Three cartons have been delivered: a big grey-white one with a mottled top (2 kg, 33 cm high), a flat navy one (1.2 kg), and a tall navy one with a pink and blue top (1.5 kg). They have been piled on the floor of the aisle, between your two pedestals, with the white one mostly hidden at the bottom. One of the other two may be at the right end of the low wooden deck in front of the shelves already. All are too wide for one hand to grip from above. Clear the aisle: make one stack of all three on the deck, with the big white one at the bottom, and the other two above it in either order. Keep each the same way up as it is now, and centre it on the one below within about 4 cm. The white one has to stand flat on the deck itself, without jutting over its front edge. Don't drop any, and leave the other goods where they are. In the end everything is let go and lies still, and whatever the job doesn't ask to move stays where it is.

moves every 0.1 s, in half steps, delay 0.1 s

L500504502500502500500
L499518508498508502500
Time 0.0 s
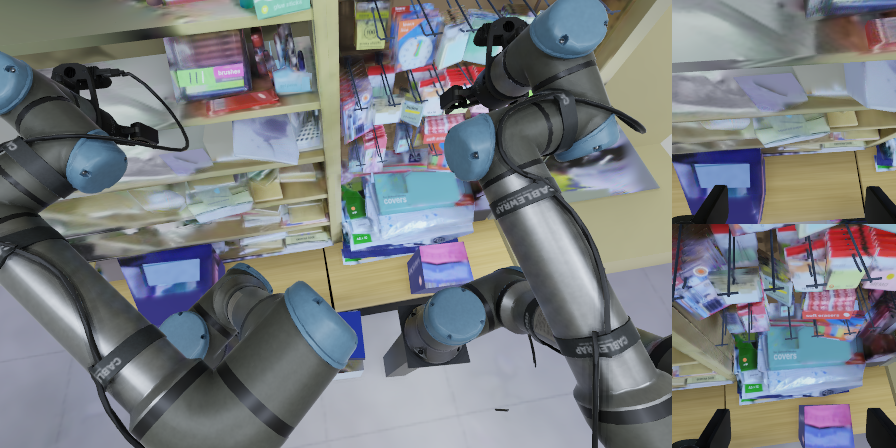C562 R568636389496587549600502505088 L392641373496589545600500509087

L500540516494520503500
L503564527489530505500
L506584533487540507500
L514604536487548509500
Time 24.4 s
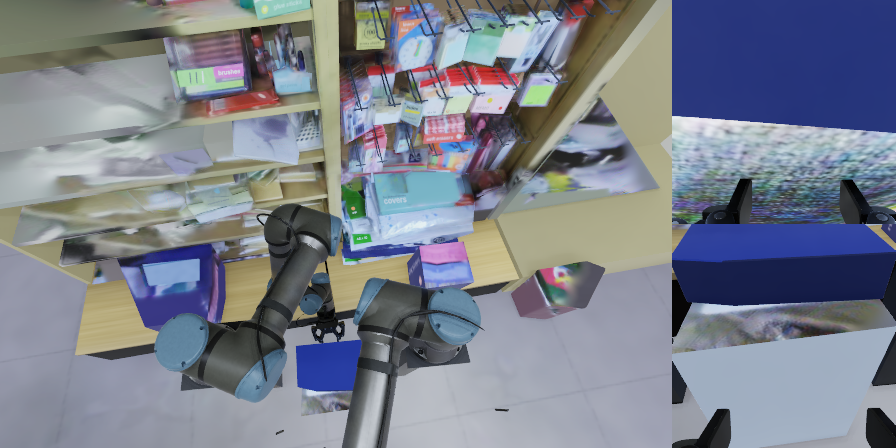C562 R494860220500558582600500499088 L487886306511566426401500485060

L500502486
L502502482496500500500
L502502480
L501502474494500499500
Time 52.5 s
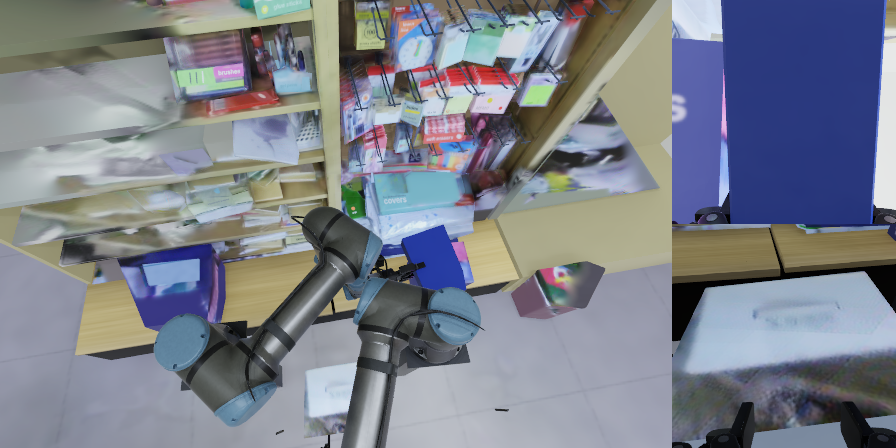C562 R494861228499557582600500501060 L582824372595491529492400495066

L498512500
L498512500
L496512500500498502490
L496510500
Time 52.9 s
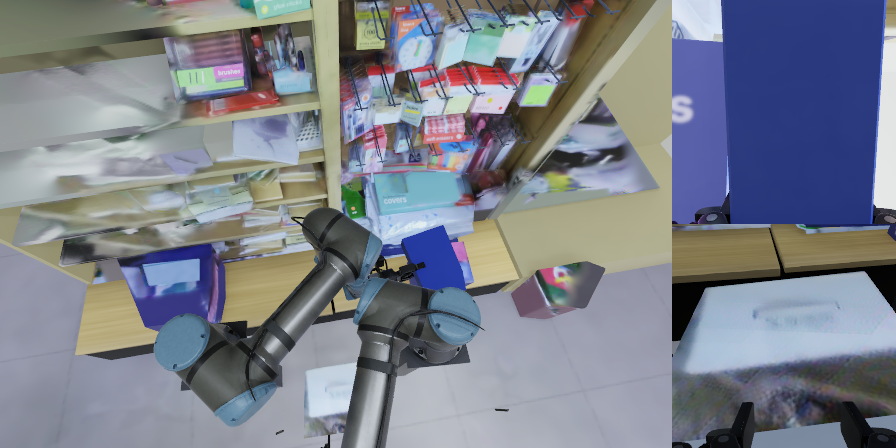C562 R494861228499557582600500501060 L582825372595491529493400495066

L496510500
L498510496500500502490
L498512496498500504490
L498512496
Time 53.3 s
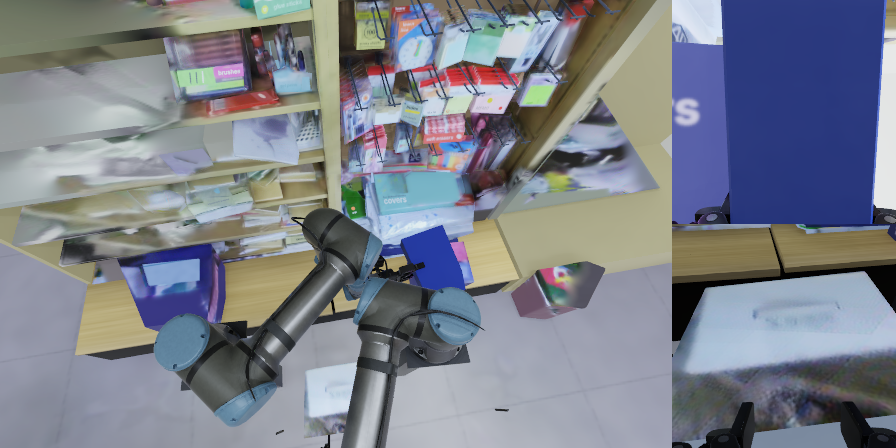C562 R494861228499557582600500501060 L582826372595492530494400495066

L498508498
L500506500
L500508498500500502490
L500510498
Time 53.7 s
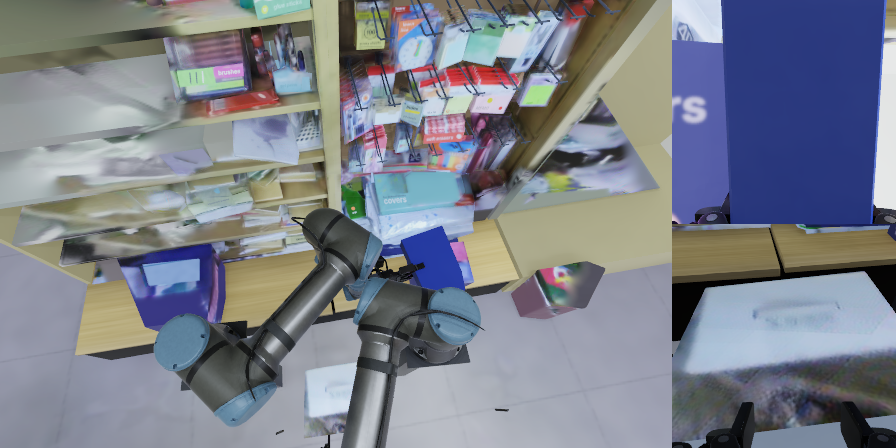C562 R494861228499557582600500501060 L582827372595493530495400495066

L498510496
L498508498500500504490
L498510498
L498506498500500504522
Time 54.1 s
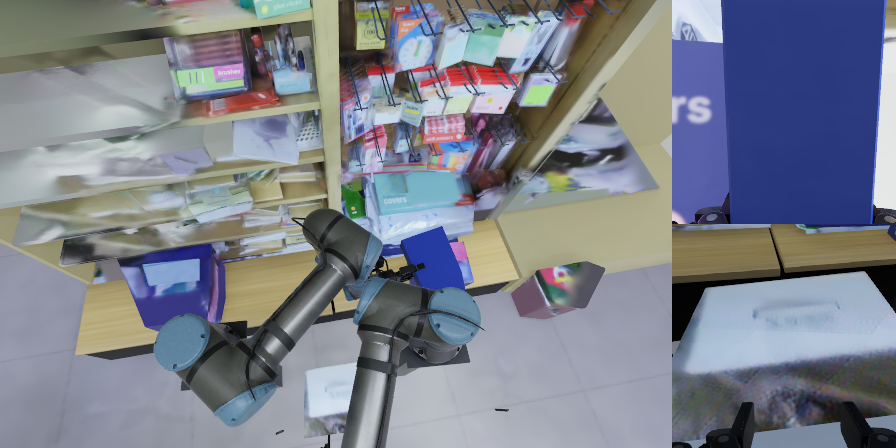C562 R494861228499557582600500501060 L582828372595495530496400495066

L498504500498500500522
L498504498498500500522
L498506498498500500516
L496508496
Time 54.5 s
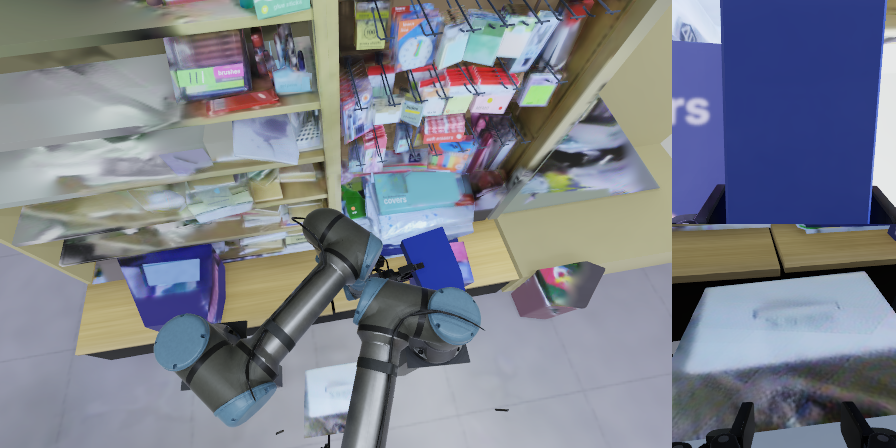C562 R494861228499557582600500501060 L582827373595495530496400495087

L496506498
L498504498
hold
hold
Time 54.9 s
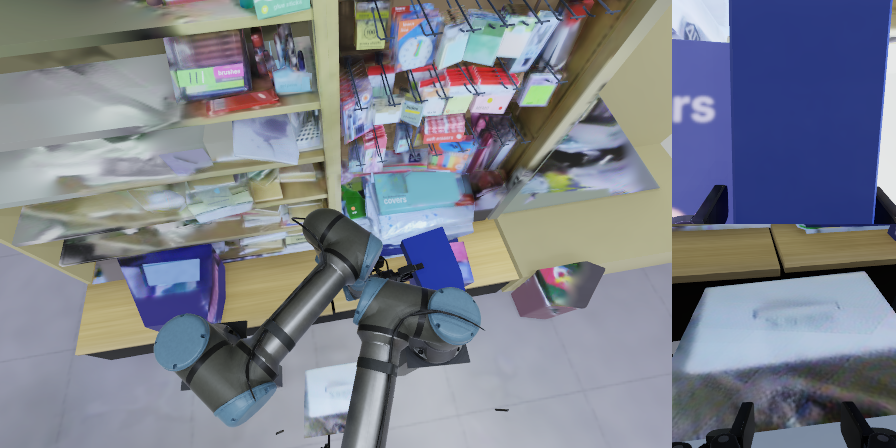C562 R494861228499557582600500501060 L582828372595495530496400496088

hold
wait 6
L465502492
L401506471
L376504460
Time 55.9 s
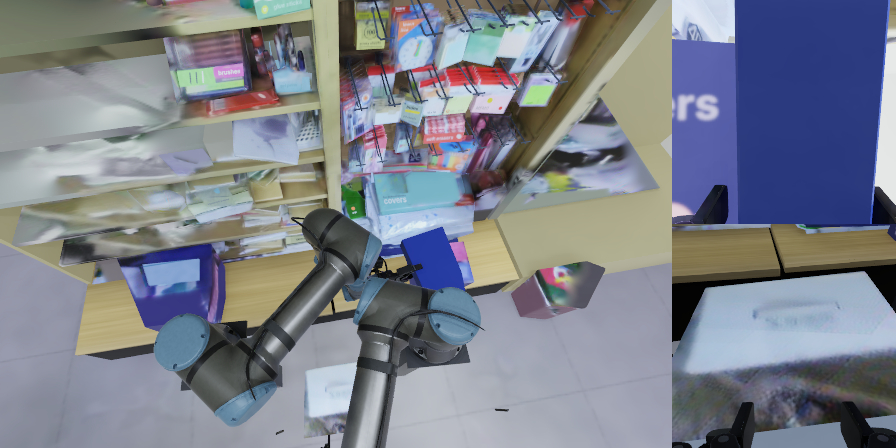C562 R494861228499557582600500501060 L578829371595495530496400496088

L420500473
L477500491
hold
hold
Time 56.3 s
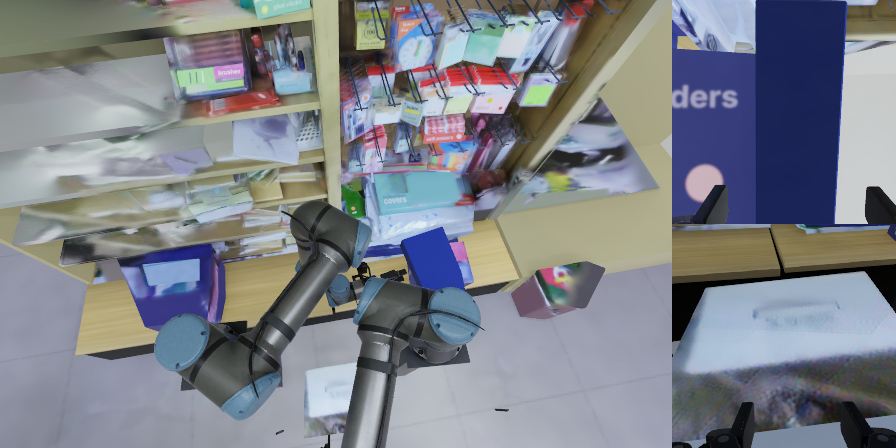C562 R494861228499557582600500501060 L565829367595495530496400496088

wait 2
L500498498502502500500
L505494489508508501500
L511488475518516498500
L517482460528524497500
L516482445539530496500
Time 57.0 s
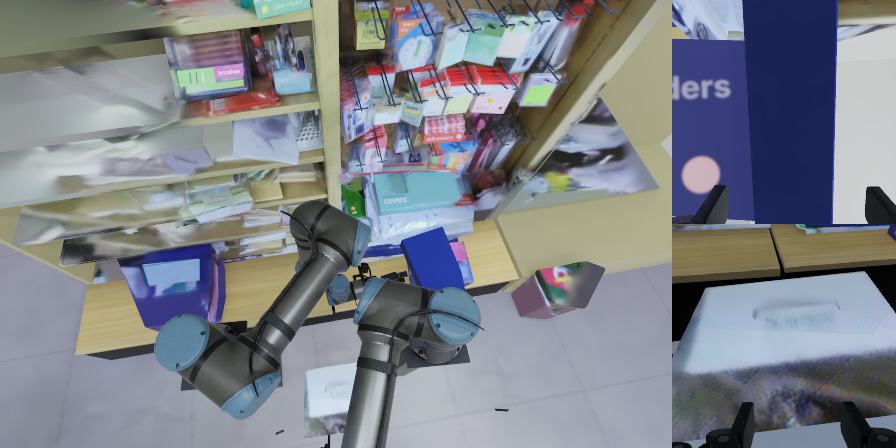C562 R494861228499557582600500501060 L566828364597493523496401489088

L512486429547534495500
L507490418555540494500
L500498409561544493500
L490510406567546493500
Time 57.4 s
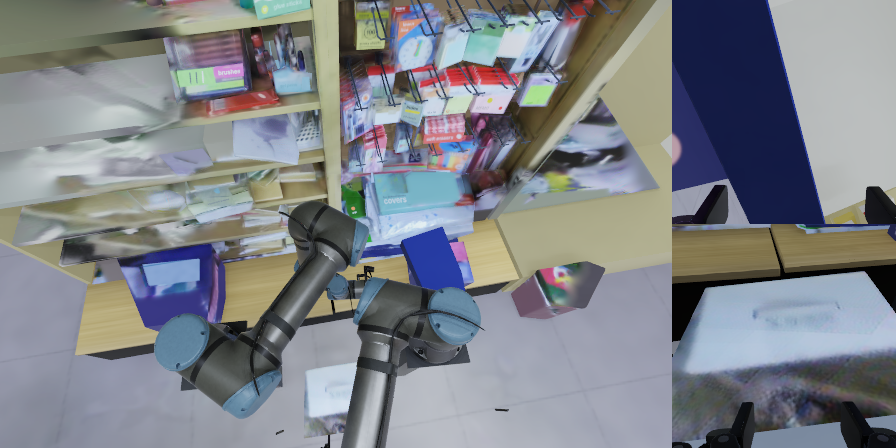C562 R494861228499557582600500501060 L568825350599487497487409462088

L478524403571548492500
L466540406573548492500
L455556413575550492500
L446568424576548490500
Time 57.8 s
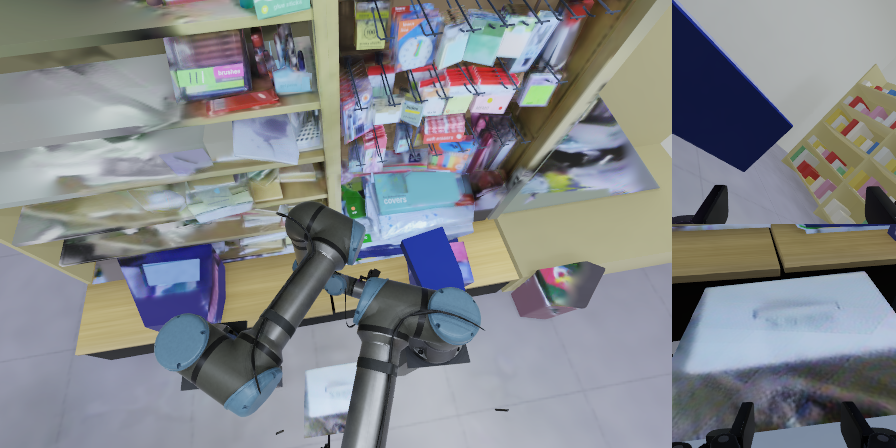C562 R494861228499557582600500501060 L564830333592491462466435432088

L439580437576548490500
L433588450571548492500
L431592468567546495500
L434588483563542495500
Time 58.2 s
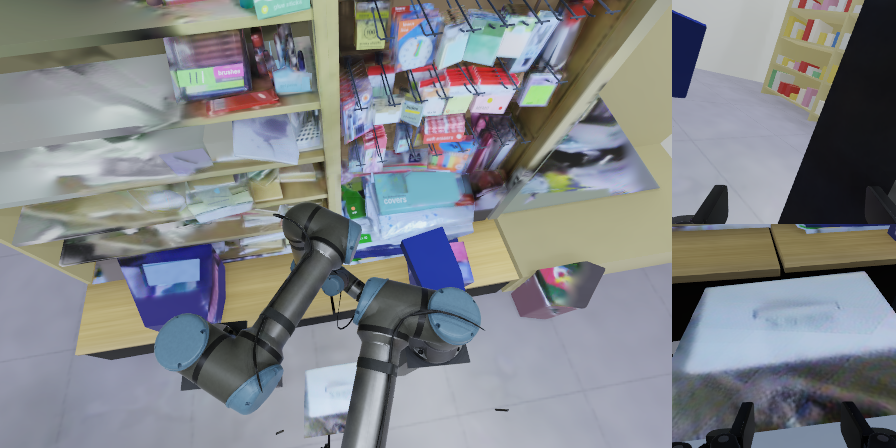C562 R494861228499557582600500501060 L553845322576512436440472425088

L438584493555536496500
L443574502547532497500
L453562507538526498500
L463546510528520499500
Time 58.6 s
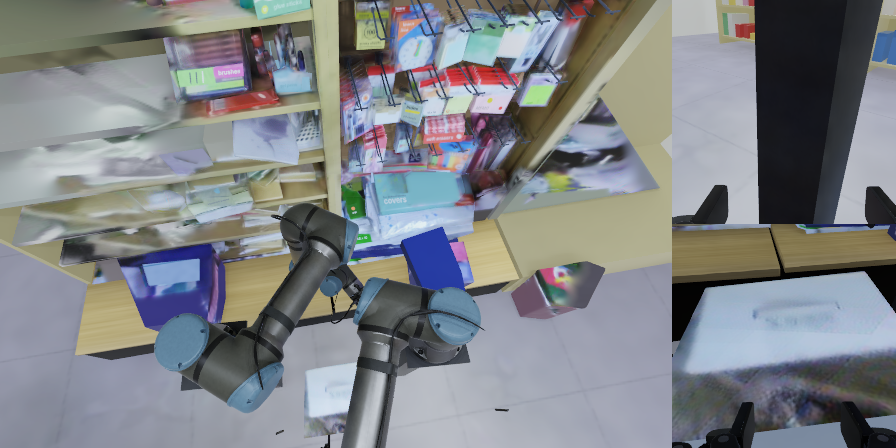C562 R494861228499557582600500501060 L542860320560534427423498436088

L477528508516512500500
L489512505506506501500
hold
hold
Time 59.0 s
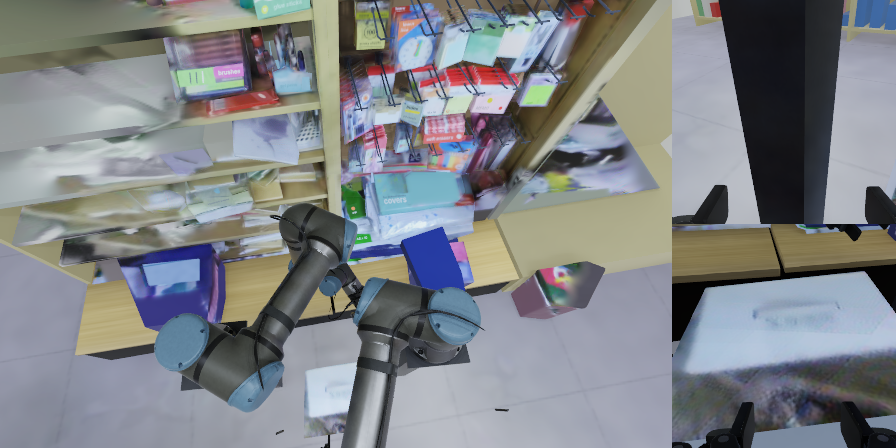C562 R494861228499557582600500501060 L538865321555541427419504442088

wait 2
L489514489504504500500
L458552465510512503500
L413602432517526508500
L370640405525536515500
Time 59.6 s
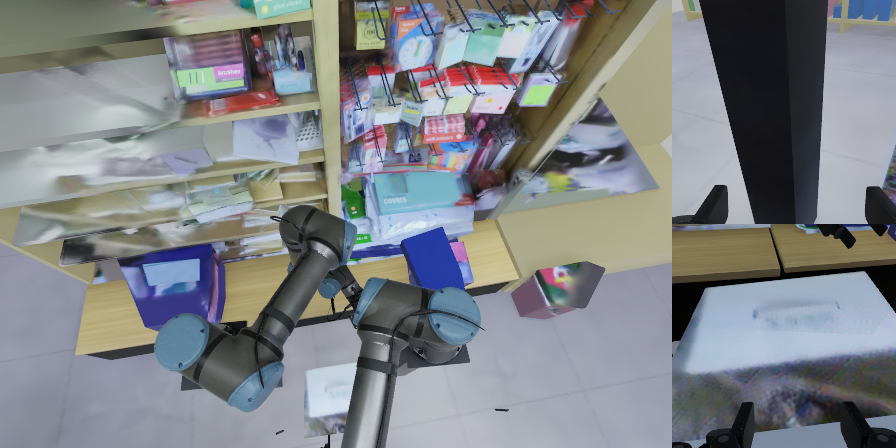C562 R494861228499557582600500501060 L533870318550545426416505446088

L345654394528544517500
L333648393528546517500
L340630402523544515500
L366600423519536512500
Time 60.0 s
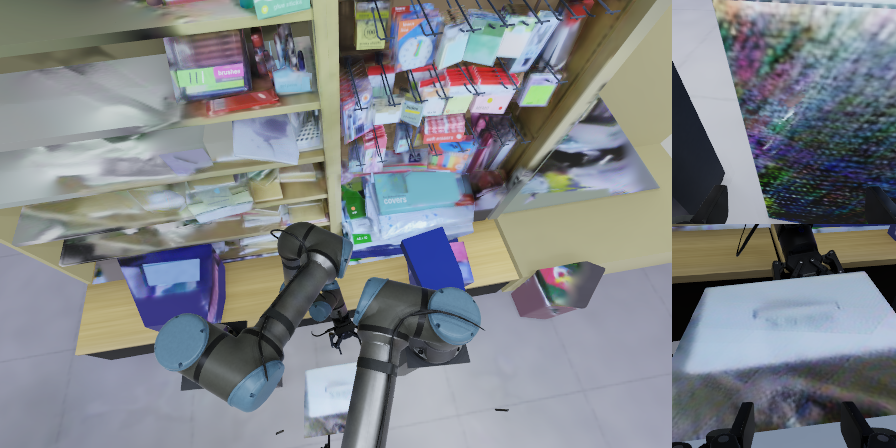C562 R494861228499557582600500501060 L505897299524561425404503472088

L413562450511524509500
L460526478506512505500
L490506495
hold
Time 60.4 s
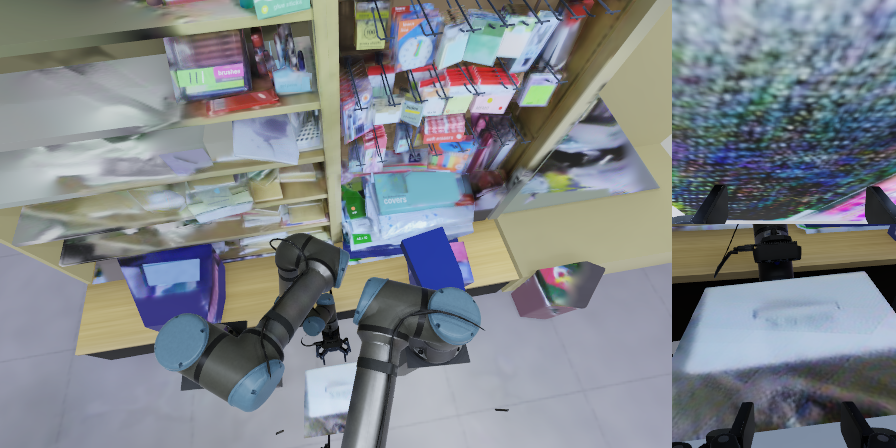C562 R494861228499557582600500501060 L490908291510567427401500485088

hold
hold
R502500498 L500500500500500500472
R503500494 L500500498500500500472
R505500489 L500500496500500500473
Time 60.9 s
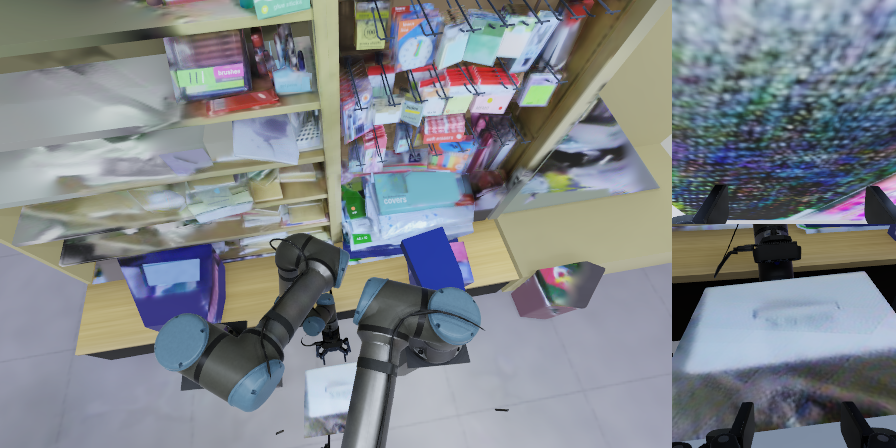C562 R494861228499557582600500501060 L490908291510567427401500486079

R506500485 L501500494500500500490
R509500477 L501498490
R511500473 L501498488
R511502473 L501500488
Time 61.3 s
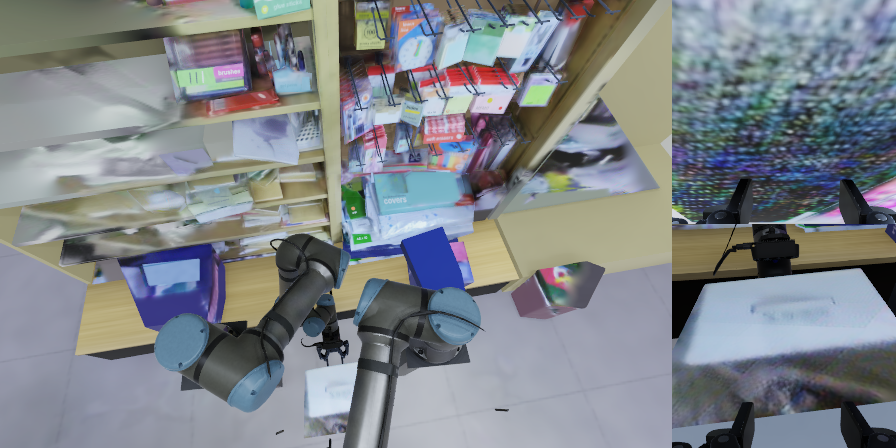C562 R496861224499557582600500501060 L491908289510567427401500486060

R511504477 L503500492
R508506479 L501500492
R508506481 L501500492498500500500
R508506481 L501500492
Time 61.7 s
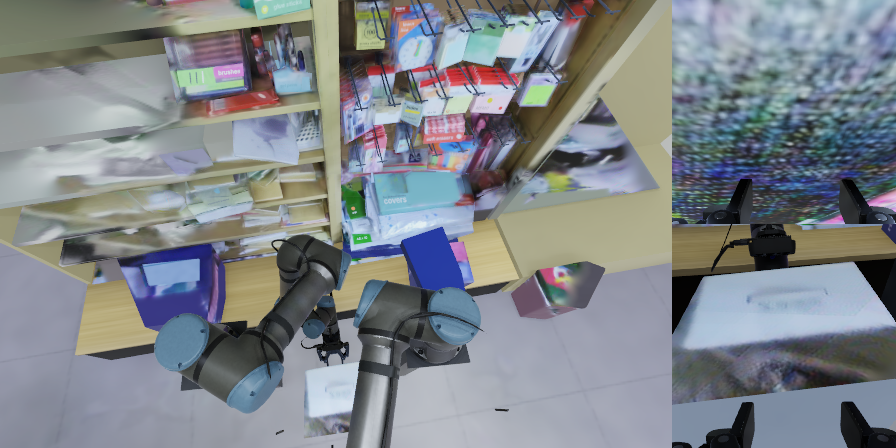C562 R497862220499557582600500501060 L491908288510567427401500486060

R508506481 L501500492
R508508481 L503500492
R508508483 L501500492498498500500
R506510485 L501500490
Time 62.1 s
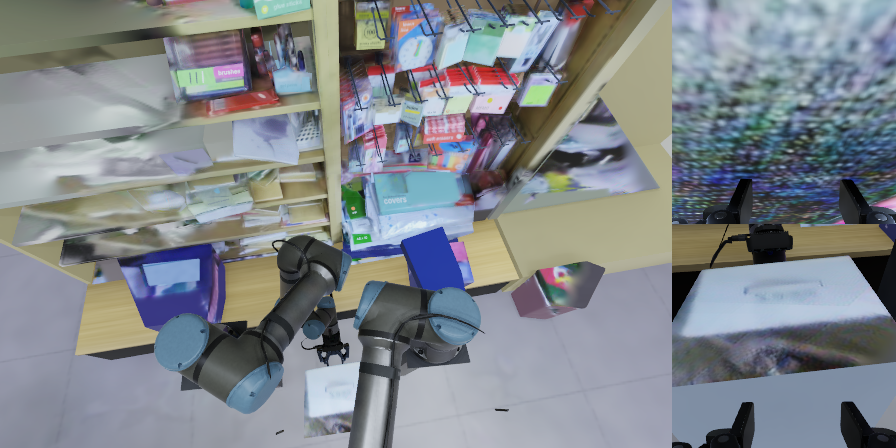C562 R499863216499557582600500501060 L491908287510567426401500486060

R506512485 L499500488
R505518489498498500500 L502500484496500500500
R505524490498496500500 L502500480494500499500
R503528494496494500500 L501500476492500499500
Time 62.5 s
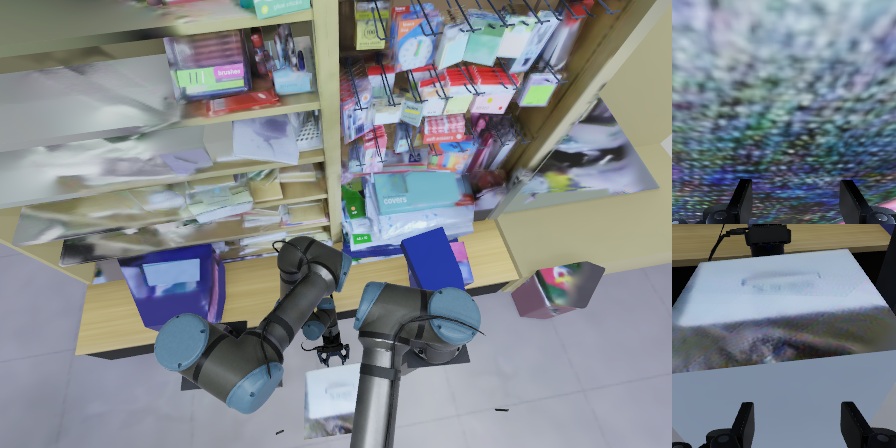C562 R500866214499558582600500501060 L491907285511566425401500485060

R500532496496494500500 L500502478494500499500
R500522500 L500500482
R500522500498496500500 L502500484496500500500
R500520500496496500500 L502500484494500499500
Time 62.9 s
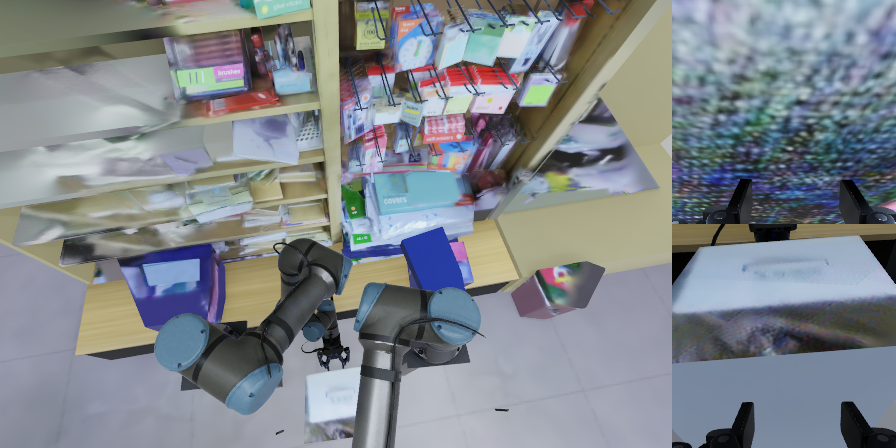C562 R500870213497559580600500504060 L492908282511563423401500485060

R500524500496496500500 L502500482494500499500
R500522500496496500500 L502500484494500499500
R500520500 L500500486
R500518498498496500500 L500500486
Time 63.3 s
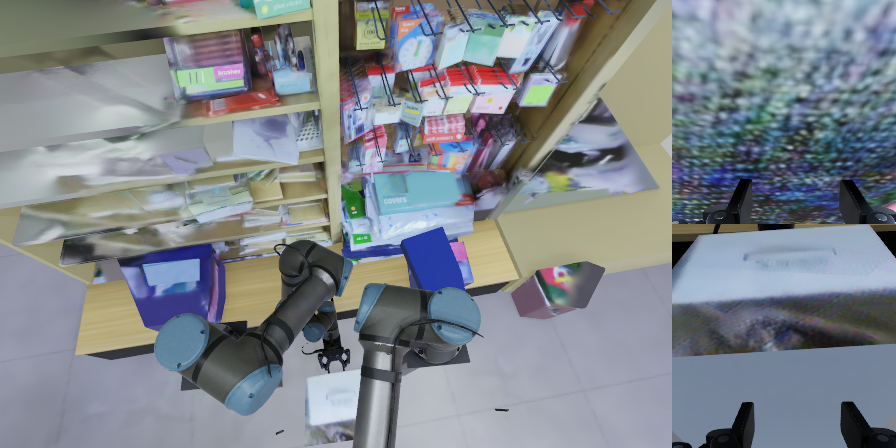C562 R500874213495561579600500507060 L492907280512561421401500485060

R498516500 L499500488496500500500
R500512500 L499500488
R500510500498498500500 L499500490
R500510500 L501500492
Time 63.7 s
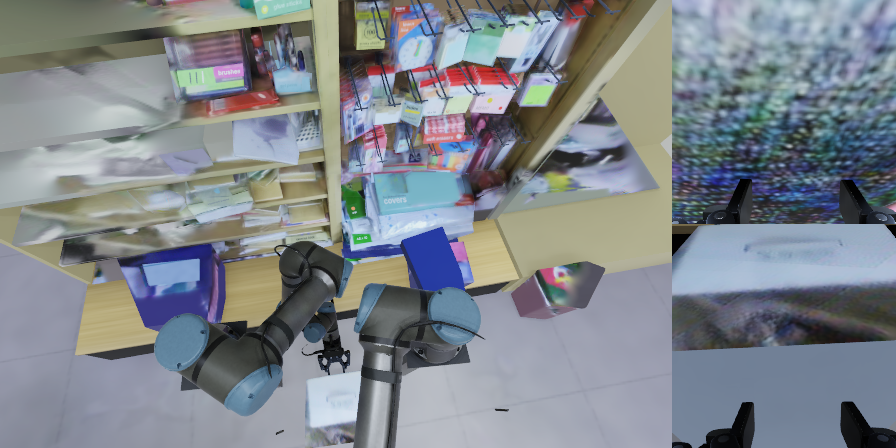C562 R500877212494562578600500508060 L492907278512559420401500485060

R500512500498496500500 L501500490498500500500
R498512502 L501500490
R498510500 L499500490
R500508500 L499500492498500500500
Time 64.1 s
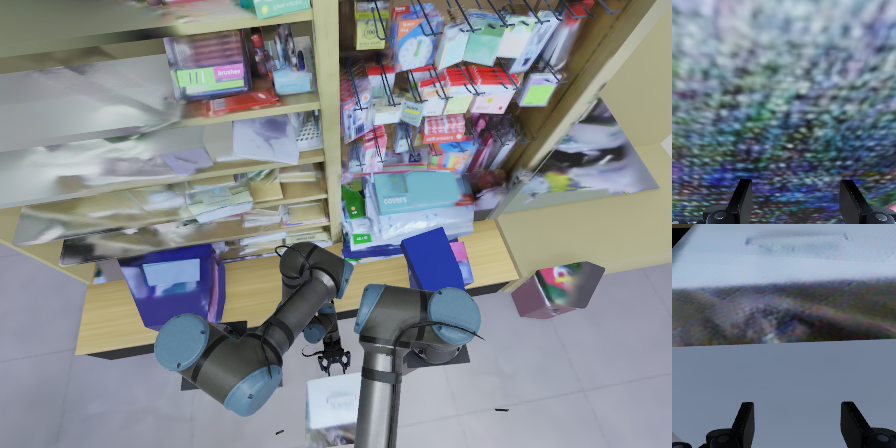C562 R500879212493563578600500510060 L493907277512559420401500485060

R500506500498498500500 L499500492
R500506502 L499500492
R500506502 L501502494498500500500
R498504498 L501502494
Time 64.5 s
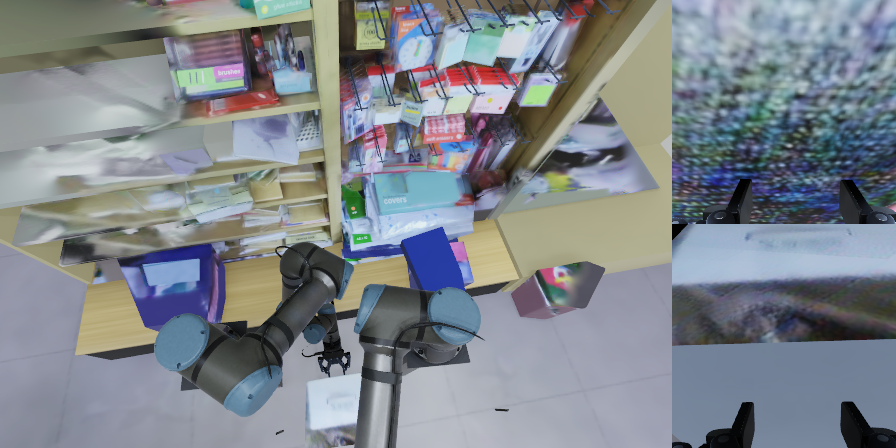C562 R500880213492563577599500511060 L493907276512558420401500485060

R500506500 L501500494
R500506500 L499500494498500500500
R500506502500498500500 L499500494
R500506500 L499500494
